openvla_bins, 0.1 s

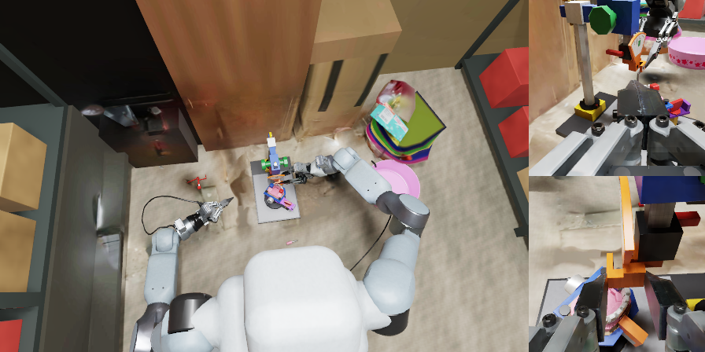R 68 16 1380, -84 27 47, -12 -94 31, 28. L -129 90 1278, 80 -52 30, 59 76 -27, 0. Camera 1493, -1 -34 -94

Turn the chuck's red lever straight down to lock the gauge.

128 128 128 128 128 128 36 136 121 133 128 128 131 0
